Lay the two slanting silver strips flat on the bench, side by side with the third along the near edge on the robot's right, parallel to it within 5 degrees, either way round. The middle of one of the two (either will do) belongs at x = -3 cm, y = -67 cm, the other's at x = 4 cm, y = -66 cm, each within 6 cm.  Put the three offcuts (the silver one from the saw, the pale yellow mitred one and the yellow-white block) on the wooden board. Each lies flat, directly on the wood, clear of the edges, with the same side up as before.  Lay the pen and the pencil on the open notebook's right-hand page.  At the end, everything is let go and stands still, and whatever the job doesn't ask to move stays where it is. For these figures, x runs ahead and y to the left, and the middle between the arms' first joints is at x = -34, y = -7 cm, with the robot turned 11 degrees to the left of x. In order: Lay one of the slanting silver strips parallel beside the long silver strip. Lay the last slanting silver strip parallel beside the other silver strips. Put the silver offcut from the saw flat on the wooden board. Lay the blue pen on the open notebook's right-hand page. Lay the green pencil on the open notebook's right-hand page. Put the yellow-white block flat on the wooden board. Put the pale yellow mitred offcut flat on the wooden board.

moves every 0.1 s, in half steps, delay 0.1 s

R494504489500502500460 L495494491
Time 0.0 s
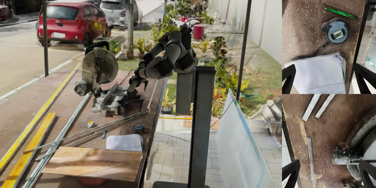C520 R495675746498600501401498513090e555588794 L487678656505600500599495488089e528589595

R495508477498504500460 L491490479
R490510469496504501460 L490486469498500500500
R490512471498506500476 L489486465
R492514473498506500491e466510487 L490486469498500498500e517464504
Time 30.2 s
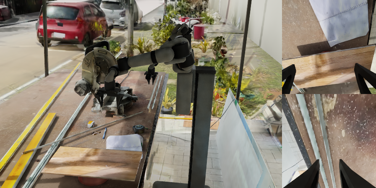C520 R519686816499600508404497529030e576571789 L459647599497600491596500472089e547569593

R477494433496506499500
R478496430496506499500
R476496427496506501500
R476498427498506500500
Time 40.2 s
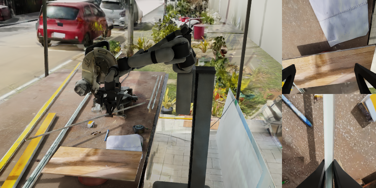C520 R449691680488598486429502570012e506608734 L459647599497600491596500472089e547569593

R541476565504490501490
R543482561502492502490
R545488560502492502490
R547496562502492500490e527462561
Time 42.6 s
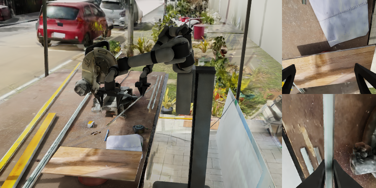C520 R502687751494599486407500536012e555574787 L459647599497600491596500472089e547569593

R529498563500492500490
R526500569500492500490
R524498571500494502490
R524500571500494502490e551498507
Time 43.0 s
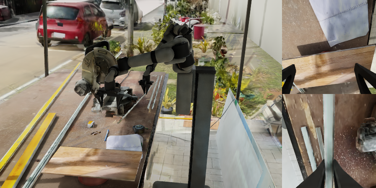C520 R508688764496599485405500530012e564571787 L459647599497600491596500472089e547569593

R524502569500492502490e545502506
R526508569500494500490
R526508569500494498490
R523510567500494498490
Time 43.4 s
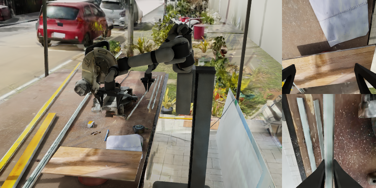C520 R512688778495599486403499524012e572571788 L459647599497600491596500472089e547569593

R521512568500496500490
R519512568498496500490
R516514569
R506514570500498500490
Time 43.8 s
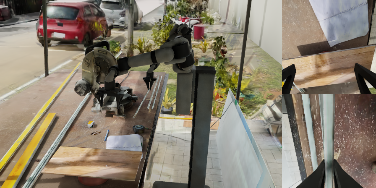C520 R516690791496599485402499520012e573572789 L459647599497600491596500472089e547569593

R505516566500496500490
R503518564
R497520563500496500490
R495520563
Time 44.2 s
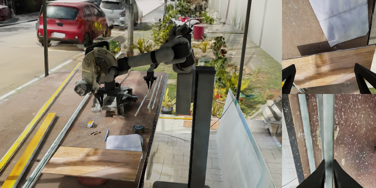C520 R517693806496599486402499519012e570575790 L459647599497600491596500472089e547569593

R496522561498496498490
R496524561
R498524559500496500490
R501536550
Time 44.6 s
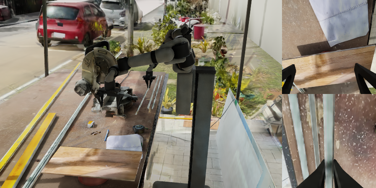C520 R516696823497599486402499517012e561582792 L459647599497600491596500472089e547569593

R502544540
R498544529498496500490
R499538518
R497522510
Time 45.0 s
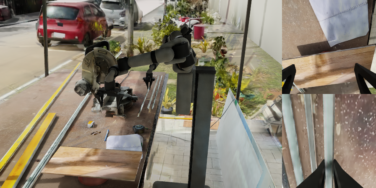C520 R516703832498599487401500515012e555592793 L459647599497600491596500472089e547569593

R498520502e497524505
R496520503
R502522502
R508520503
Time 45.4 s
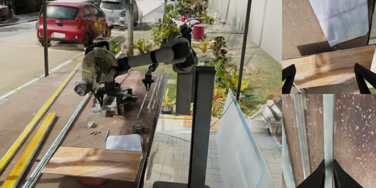C520 R515707833497599486401499515012e552597793 L459647599497600491596500472089e547569593

R500514502
R492512497
R494512497
R498512498
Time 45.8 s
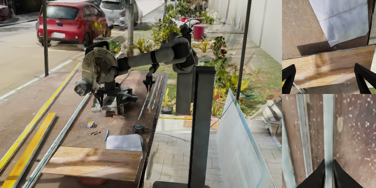C520 R516710835498599487401500515012e551600792 L459647599497600491596500472089e547569593

R496510501
R496506499
R495504497
R495502497
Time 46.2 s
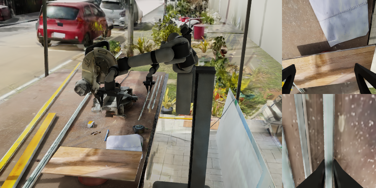C520 R516712835498599486401500515012e550602792 L459647599497600491596500472089e547569593

R495500497
R495498497
R494498497
hold
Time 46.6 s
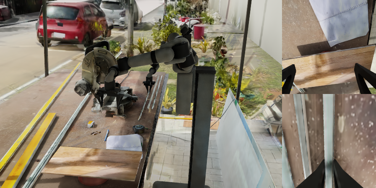C520 R516712835498599486401500515012e550603792 L459647599497600491596500472089e547569593

hold
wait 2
R500500500500500500519
R500500500500500500519
R500500500500500500516
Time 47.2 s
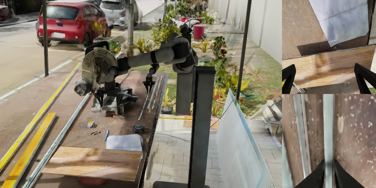C520 R516712835498599486401500515021e550603792 L459647599497600491596500472089e547569593

hold
hold
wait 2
R500488500
R500478500
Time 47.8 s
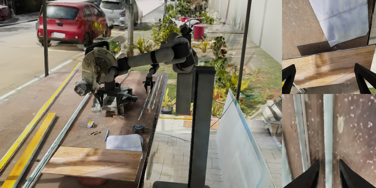C520 R516712834497599486401500515030e550602792 L459647599497600491596500472089e547569593

R500470500
R505466505
R503470494504502497500
R501476480506502497500
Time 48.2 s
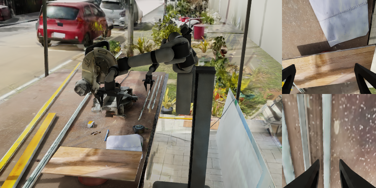C520 R515707833497599486401499514030e553597793 L459647599497600491596500472089e547569593

R494486454510500497500
R490492441516500498500
R486494445512500500500
R485494448512500500500
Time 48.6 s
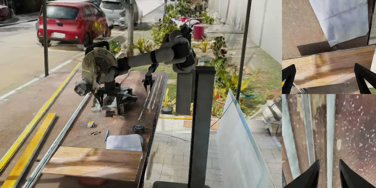C520 R514705822499600492401500514030e557588792 L459647599497600491596500472089e547569593

R491496449518502498500
R493500434516500498500
R487498433516498500500
R486498439514498498500
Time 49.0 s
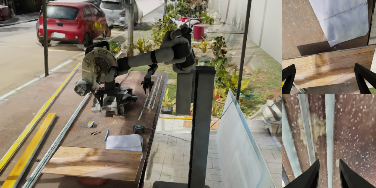C520 R513705813500600502401500516030e559583791 L459647599497600491596500472089e547569593

R488500441512498498500
R494500469508500499500
R499508476506500499500
R501514480508502497500
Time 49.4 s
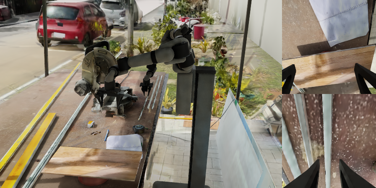C520 R510705802500599511401499515030e558581790 L459647599497600491596500472089e547569593

R502518473506500497500
R501520478
R509522491
R512522496
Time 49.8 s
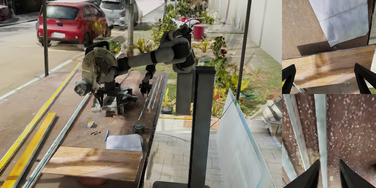C520 R509707799500599514401498514030e555583790 L459647599497600491596500472089e547569593

R506518499
R506516503
R505514503
R502512502
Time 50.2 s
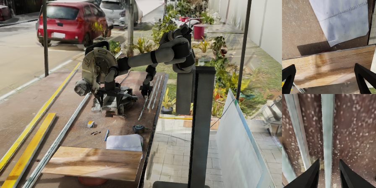C520 R510711798501599513401499514030e554585790 L459647599497600491596500472089e547569593

R502512502
R503508504
R503504504
R503502504
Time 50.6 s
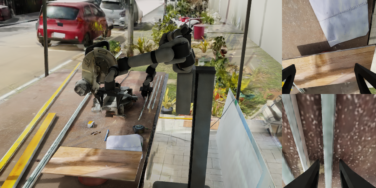C520 R510712797501599513401499514030e553586790 L459647599497600491596500472089e547569593

R501500504
R501500504
hold
R502502502500500498470
R502502500500500498470
R502500500500500500485
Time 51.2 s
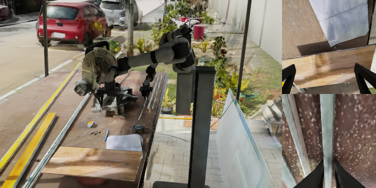C520 R510712798501599514401499514014e553586790 L459647599497600491596500472089e547569593

R502500498500500500489
R502500498500500500489
R502500500500500500489
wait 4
R501486506
R501472510
R501472520
R502480532
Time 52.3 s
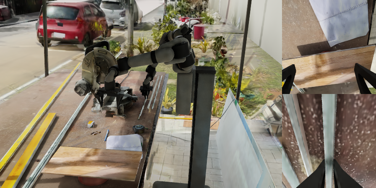C520 R510710799501599514401499515012e554585790 L459647599497600491596500472089e547569593

R507490552
R510494573
R511496565
R510498555
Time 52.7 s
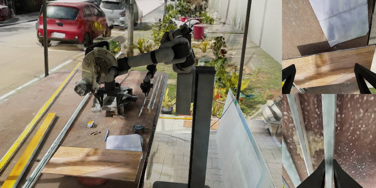C520 R511708810501599514401499515012e556584790 L459647599497600491596500472089e547569593

R510500561
R509498565
R514496569
R513500565
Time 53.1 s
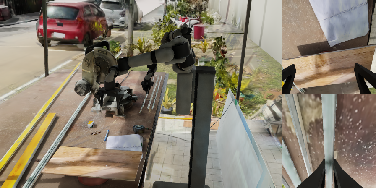C520 R513708821501599514401499515011e556585791 L459647599497600491596500472089e547569593

R511500563
R513500565
R513500563
R512500561
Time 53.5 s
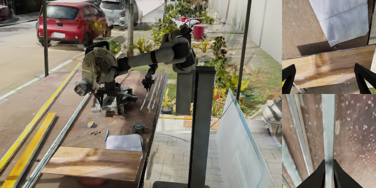C520 R515708833500599514401498515011e556588792 L459647599497600491596500472089e547569593

R511504553
R508504545
R510502543
R506504527
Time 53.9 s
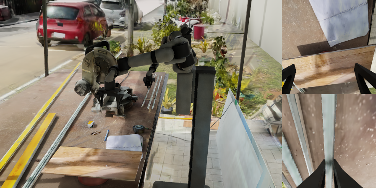C520 R517707846500599514401498516011e553593792 L459647599497600491596500472089e547569593

R503508520
R502508516
R504506518
R505504509
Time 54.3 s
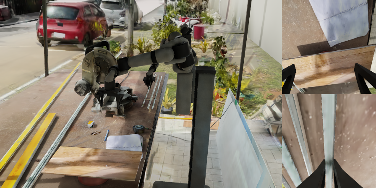C520 R518708852500599515401498515011e550599792 L459647599497600491596500472089e547569593

R503510504
R500512500
R500514500
R500512500
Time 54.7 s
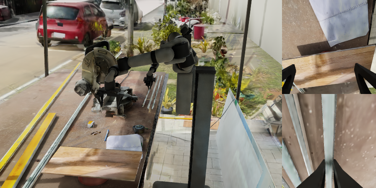C520 R519710853501599515401499516011e549601791 L459647599497600491596500472089e547569593

R498510500
R498510500
R496508501
R498504498
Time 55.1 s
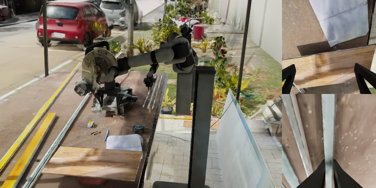C520 R519711854502599514401499516011e548604791 L459647599497600491596500472089e547569593

Re507498505
hold
hold
R504500501
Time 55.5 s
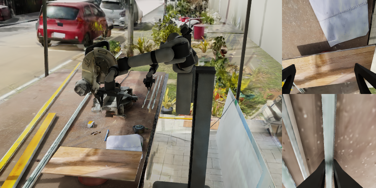C520 R517712853500599514401498515011e548604791 L459647599497600491596500472089e547569593

hold
R500500500500500498519 L502502512500504500500
R500500500500500498519 L503504524500508500500
R498500500500500500516 L502506532498510502500
L504508532498510502500
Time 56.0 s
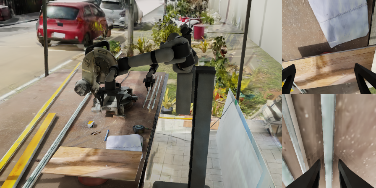C520 R518712853501599514401499515027e548605791 L459647600497600491595500470089e547569593

L500504532499510504500
L498502533499508506500
L498504533499508506500
L497502523501508504500
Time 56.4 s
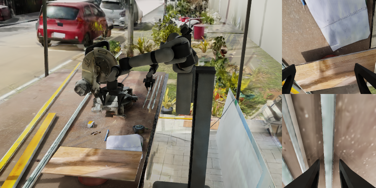C520 R518712853501599514401499515029e548605791 L460648607495599490593501464089e547569593

R500496500 L497502523501508504500
R500492500 L498502529499508504500
R500490500 L499504536499510504500
R502490500 L497504537501510504500
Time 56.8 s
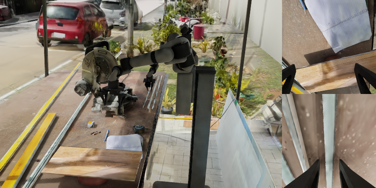C520 R518712853501599514401499515029e548604791 L461649610494599490592501460089e547569594

R498488500 L497504537501510504500
R498488500 L499506536499510504500
R498490500 L499506538499510506500
R498492500 L498504531501508504500
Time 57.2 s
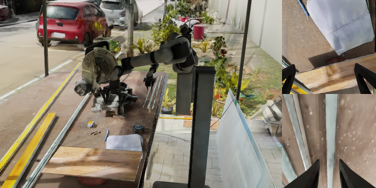C520 R519711853502599514401500514029e549603792 L462650617492599489589502455089e547569594

R498490500 L498502529501508504500
R498490500 L496502531501510504500
R498488500 L500504540501512504500
R500488500 L500506540501510504500
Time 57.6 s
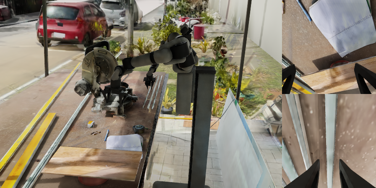C520 R518709853502599514401500514029e549602792 L462651621490599489587503451089e546569594

R500488500 L499506538501510506500
R498488502 L497504537499510506500
R498488500 L499504538499510504500
R498490498 L498502533501508504500
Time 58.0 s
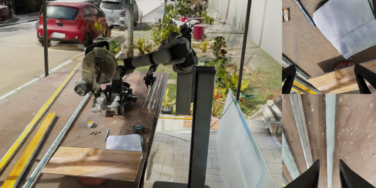C520 R518707853502599514401500514029e550600792 L463653627488599489584504446089e545570594

R500482498 L500502530501508504500
R500474498 L500504530501510504500
R498468498 L500504540501512504500
R498468498 L500504540501510504500
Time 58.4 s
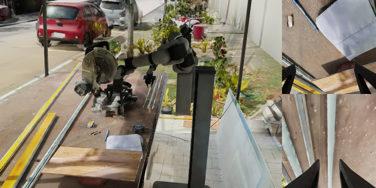C520 R519704853502599513401500514029e552597792 L463653632486598489581505442089e543570594

R497470496 L502504540501510504500
R499468496 L501504538501510504500
R499468496 L499504538501510504500
R500476498 L498504533501510504500
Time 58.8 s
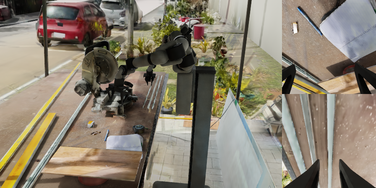C520 R518699852502599514401500514029e554591793 L464654638485598489578505437089e541571595

R500480498 L500504532501510504500
R501482492 L501504534501510504500
R499480490 L502504540501510504500
R497478494 L502506540501510504500
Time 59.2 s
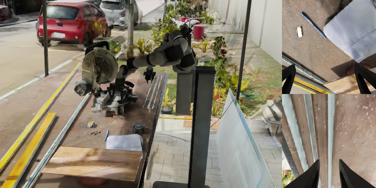C520 R518696851502599514401500514029e556588793 L464655642483598489575506434089e540572595

R499478494 L503506538501510504500
R501478492 L503506538501510504500
R501480492 L502504540501510504500
R499484496 L500504532501510504500
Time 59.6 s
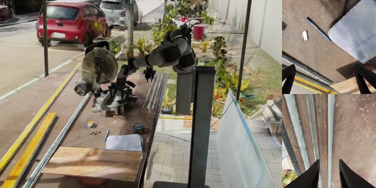C520 R518691849502599514401500514029e559584792 L464656649480597489571507429089e537573596

R501484494 L504504532501510504500
R503482490 L505506534500510502500
R501480490 L503506540502510502500
R499480492 L503506540501510504500e482498515
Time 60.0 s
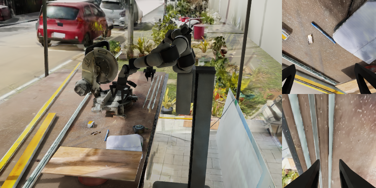C520 R518689848502599514401500514029e561582792 L465657654478597490566508426089e534574597

R501480492 L505508538501510504500e482496515
R501480490 L497500539501510506500
R501480490 L491496534499508506500
R501486492 L498500527501508504500
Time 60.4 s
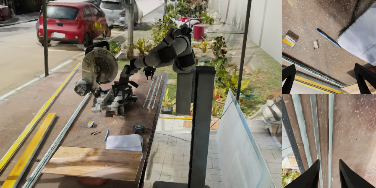C520 R518685846502599514401500514029e564579792 L466659660476597491562508422089e531575599

R501492496 L502504526500508502500
R502498498 L502506528498508502500
R504500497 L503506536498510502500
R502500498 L505506536498510502500
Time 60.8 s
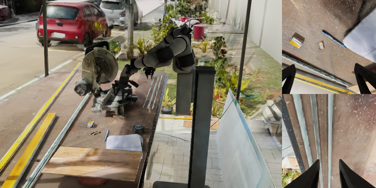C520 R518684846501599514401499514029e565578791 L466659665474596492558509419089e528576601

R502500498 L507506533498510502500e482496517
L509508533498510502500e480496519
L500502532499508504500
L496498527501506504500
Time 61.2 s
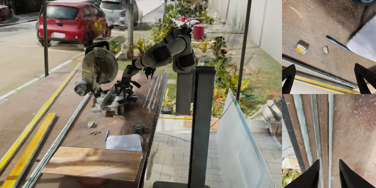C520 R518684846502599514401500514029e565578791 L468661670474596492553507416089e525576603

L498502527501508504500
L500506528501508504500
L502506532500508502500
L501506534500510502500
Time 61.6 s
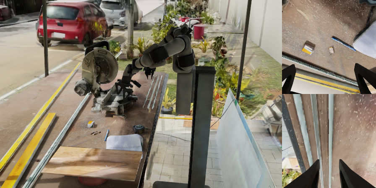C520 R518684846502599514401500514029e565577791 L468661676471595494549509413089e522577605

L500508532498508502500
L502508532498508502500
L504508532498510502500e481498523
L505508520498506502500e486496518
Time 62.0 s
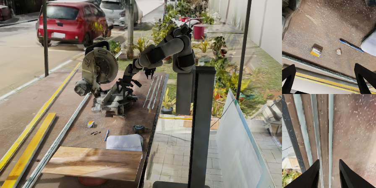C520 R518684846502599514401500514029e565577791 L468662683469595495543510410089e518578608

L499502524499506504500
L499500535501508504500
L501504536501510504500
L502506532499510504500
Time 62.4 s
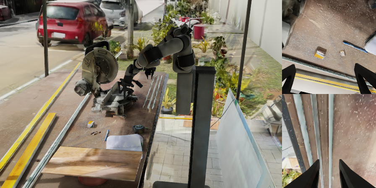C520 R518684846502599514401500514029e565577791 L469663686468595496540509409089e515579611

L502506530498508502500
L504506532498508502500
L502506530498508502500
L503506522498506502500
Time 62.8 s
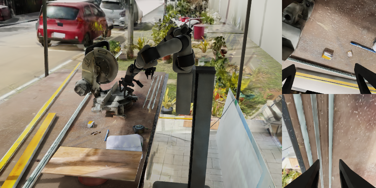C520 R518684846502599514401500514029e565577791 L469664694465594498533510406089e512580615

L505508520498506500500
L503508524496508501500
L504508530496508503500
L506508531496510503500
